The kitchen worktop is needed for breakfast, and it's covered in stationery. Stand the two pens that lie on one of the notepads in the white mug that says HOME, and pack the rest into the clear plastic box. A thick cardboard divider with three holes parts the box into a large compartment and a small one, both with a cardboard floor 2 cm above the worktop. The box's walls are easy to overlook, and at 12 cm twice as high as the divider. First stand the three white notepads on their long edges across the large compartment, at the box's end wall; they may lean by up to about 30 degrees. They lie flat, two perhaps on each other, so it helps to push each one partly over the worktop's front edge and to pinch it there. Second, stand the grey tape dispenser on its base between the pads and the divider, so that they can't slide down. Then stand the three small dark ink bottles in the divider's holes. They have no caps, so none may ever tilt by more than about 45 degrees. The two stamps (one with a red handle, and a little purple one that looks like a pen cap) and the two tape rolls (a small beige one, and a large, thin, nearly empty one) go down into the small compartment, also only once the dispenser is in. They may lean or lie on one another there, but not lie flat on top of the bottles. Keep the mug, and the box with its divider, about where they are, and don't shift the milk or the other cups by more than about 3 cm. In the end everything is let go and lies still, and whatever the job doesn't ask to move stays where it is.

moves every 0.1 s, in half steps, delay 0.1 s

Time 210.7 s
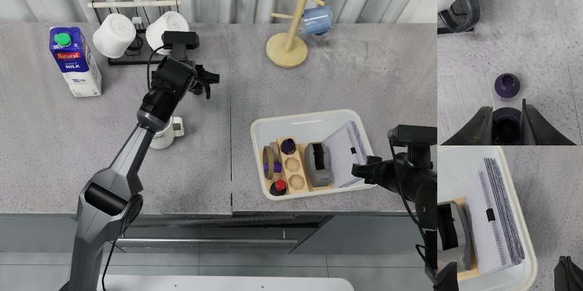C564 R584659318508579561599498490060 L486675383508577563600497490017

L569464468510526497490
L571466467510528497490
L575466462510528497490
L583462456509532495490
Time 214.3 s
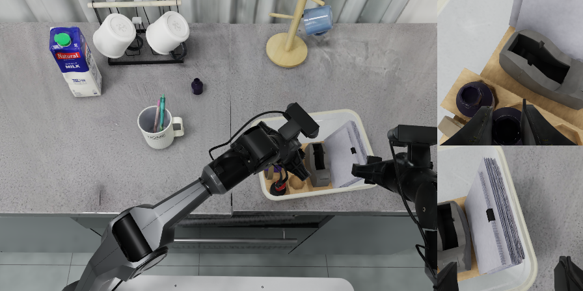C564 R584659318508579561599498490060 L546681334548579537559502419017

L520514495500504496490
L520512495500504496490
L519508494499504494490
L519502494501504493490
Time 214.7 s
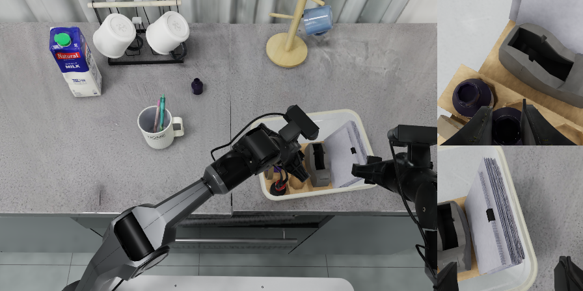C564 R584659318508579561599498490060 L546684334547580536559502419017

L519496494501504493490
L519494494501504493490
L519494494501504493490
L518492492502504492490
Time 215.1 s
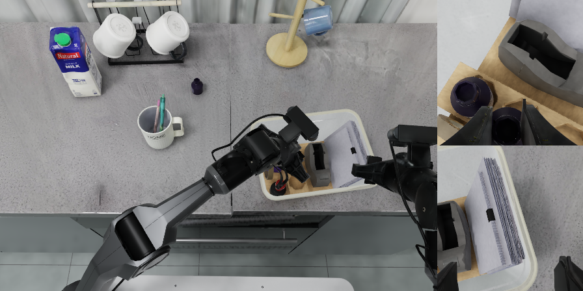C564 R584659318508579561599498490060 L546686334547581535559502419017

L517490493502504492490
L513492495501504493490
L504494495
L501496497
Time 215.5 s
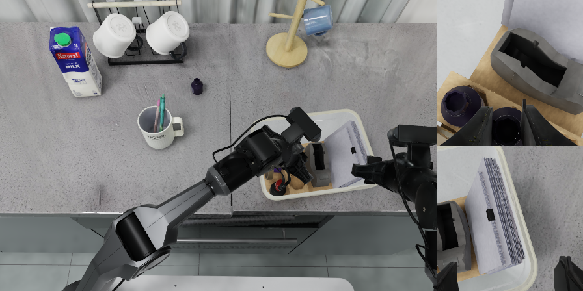C564 R584659318508579561599498490060 L549685334550579535557500418017

L498496501
L497496502
L498494501
L498494501
L498496501
L498496501
hold
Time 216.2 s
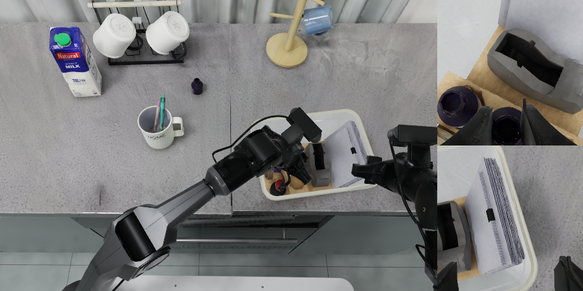C564 R584659318508579561599498490060 L549685333551579535557500418017

hold
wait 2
L500508500
L500512500499500503490
L503514501
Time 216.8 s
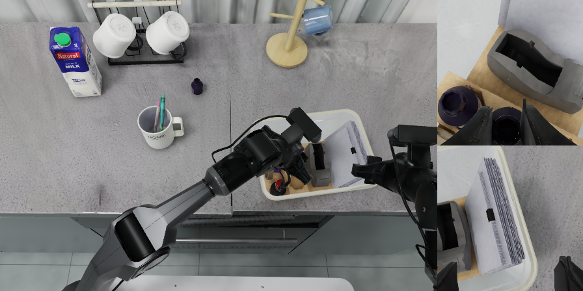C564 R584659318508579561599498490060 L549685333551579535557500418017

L503516501
L501522502497500504490
L502522503
L502526503497500506490
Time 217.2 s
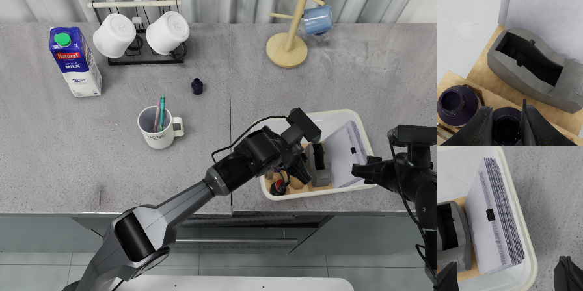C564 R584659318508579561599498490060 L549685333551579535557500418017

L503532501497500506490
L503528501497500506490
L501528502497500506490
L501532502497500506490
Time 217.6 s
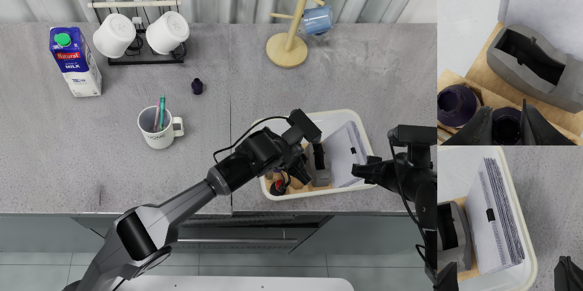C564 R584659318508579561599498490060 L549687333550580534557500418017

L500530500497500506490
L500524500
L500520500
L500520500
